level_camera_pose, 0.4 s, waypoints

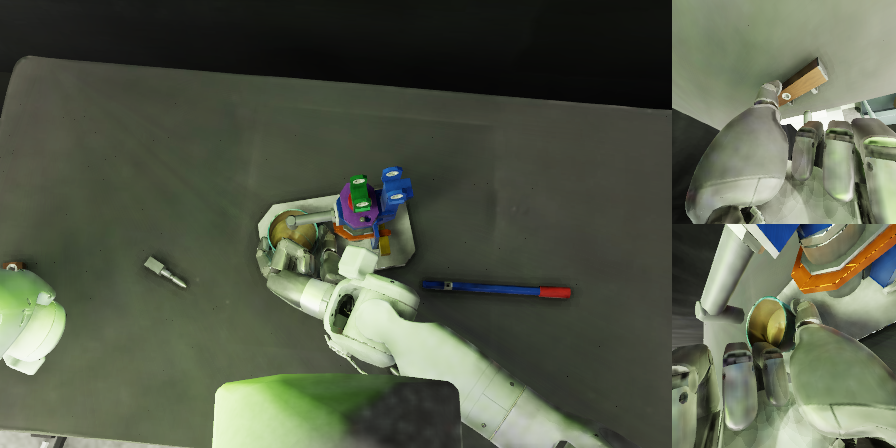R -61 1007 284, -17 29 94, 98 0 17, 72, tips -60 -49 202, -60 -137 201, -29 -73 101, -9 -77 96, 10 -85 87. L -482 996 161, 0 100 0, -99 0 -11, 60, tips -52 61 199, -51 132 198, -23 80 98, -2 81 92, 15 86 84. Camera 1053, 0 96 28, 100 0 0
R485752321483529594598500517072t500500500i500500500m500500500r500500500l500500500 L380749290500600500401500489060t500500500i500500500m500500500r500500500l500500500

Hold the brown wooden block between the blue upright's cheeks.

R485753321483529594598500518029 L380749291500600500401500490062t500501500i500499500
